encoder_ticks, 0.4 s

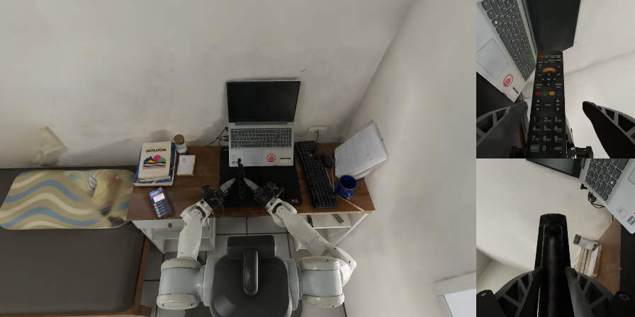R joints -72 -58 43 -81 107 5 32, 493 -4 142, 65 73 22, 35 -3 -94, 28. L joints 89 -80 -86 -84 -74 39 -35, 482 48 148, 63 -74 23, -35 0 94, 67. Camera -123 35 1239, 56 -1 -83, -2 -100 0
1232,1393,2540,1129,3266,2107,2417,28,3057,1142,1068,1095,1204,2493,1650,67

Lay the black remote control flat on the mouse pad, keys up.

1222,1385,2554,1113,3288,2099,2404,16,3047,1136,1073,1102,1204,2490,1656,68
